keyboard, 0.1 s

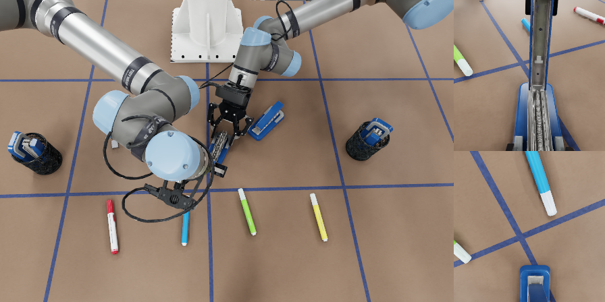R -24 692 285, 14 93 34, -93 0 37, 25. L 25 791 408, -28 70 -65, -92 0 39, 57. Camera 807, 4 91 42, 100 -5 0

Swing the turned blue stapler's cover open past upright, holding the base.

R> f1 s1 z25 L> x40
